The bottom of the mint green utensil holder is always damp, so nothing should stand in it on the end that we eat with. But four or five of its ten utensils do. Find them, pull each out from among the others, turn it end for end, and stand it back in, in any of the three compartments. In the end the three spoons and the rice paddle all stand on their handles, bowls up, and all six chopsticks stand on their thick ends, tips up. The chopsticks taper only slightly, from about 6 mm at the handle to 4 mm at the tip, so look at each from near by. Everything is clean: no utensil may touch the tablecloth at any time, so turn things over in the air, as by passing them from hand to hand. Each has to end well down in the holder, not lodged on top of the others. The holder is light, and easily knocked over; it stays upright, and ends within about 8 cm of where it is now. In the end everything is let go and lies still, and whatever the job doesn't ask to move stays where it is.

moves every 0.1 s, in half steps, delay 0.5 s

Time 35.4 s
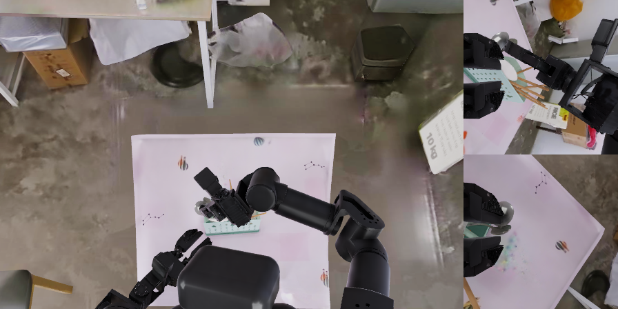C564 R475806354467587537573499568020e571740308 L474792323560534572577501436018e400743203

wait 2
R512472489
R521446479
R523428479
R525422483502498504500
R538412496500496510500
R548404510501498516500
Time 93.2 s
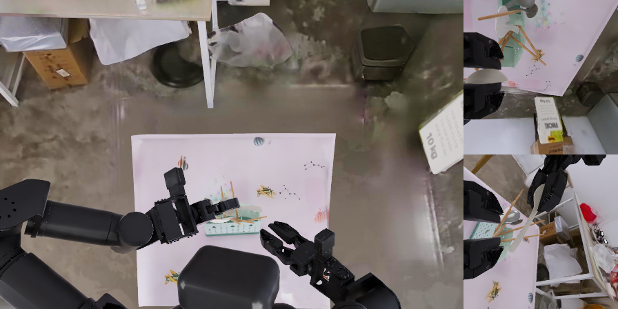C564 R518781324436535568577527558023e596742205 L494772341555575537578438509019e386682300

R489530478509502488500 L505498512497504518490e519516519
R491522482508502490500 L506500508497502512490
R496512490 L504504508495504518490
R498506494 L503506512493506524490e539508528
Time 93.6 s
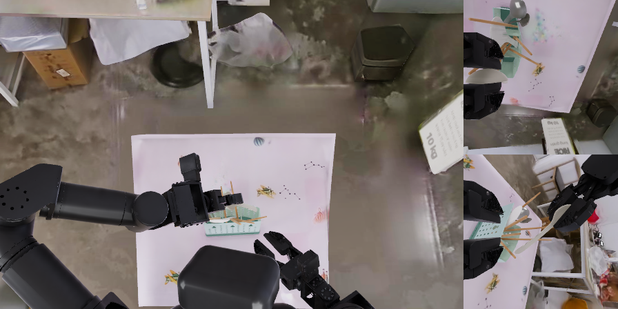C564 R515786320443534574581509558023e594739201 L494774343542585531589454507019e393679305

L505500514495506520490e529520525
L507504512495506520490
L505506512493506524490
L505502512493506522490e539522524
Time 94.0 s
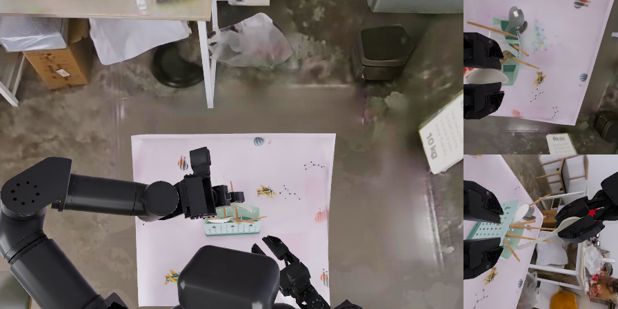C564 R514790317446534577582499558023e594739200 L494775345530592527594467507019e399680309

L502498510498502510490e513528511
L506502502
hold
hold
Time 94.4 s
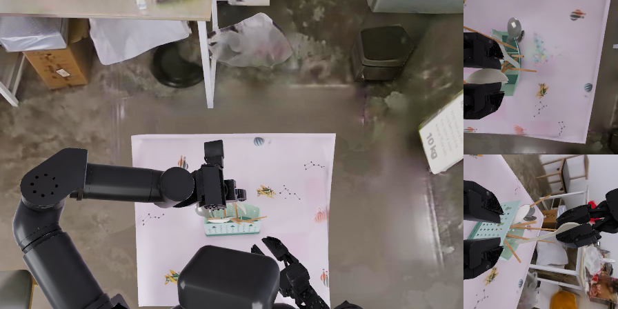C564 R514790317446534577582500557023e593738200 L495776347515597521599484503019e406681314

hold
L502514502494492494490
L504532504489486488490
L506554502492488492490e490566504
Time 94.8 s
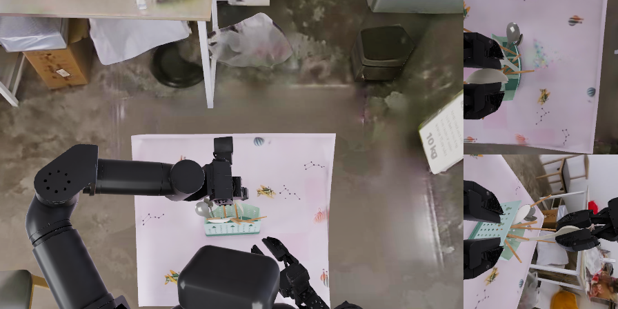C564 R514790317446534577582500557023e593738200 L495776348510597520599489502019e409684316

L508564496e500576508
L516570489
L516568491
L514562491
L508554494e510550502
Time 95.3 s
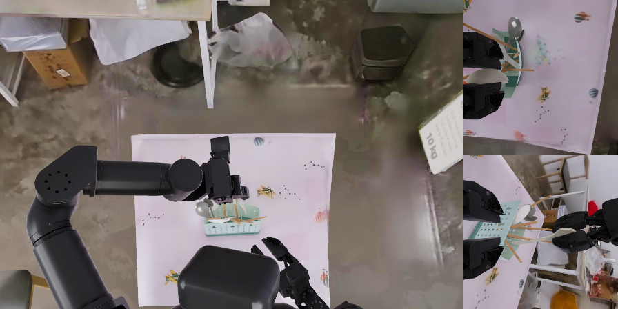C564 R514790317446534577582500557023e593738200 L496781349514598517598484509019e409689317

L506544496e506548498
L506526496
L506520496
L506518500
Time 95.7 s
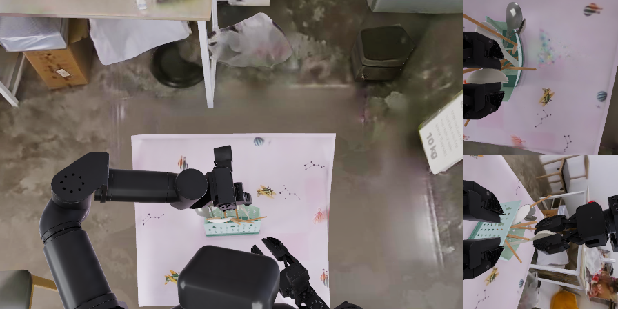C564 R514790317446534577582500557023e593738200 L499794348515598516598484510019e411700318

L504520498
L502518498e502522498
L502518498e502522496
L502516498
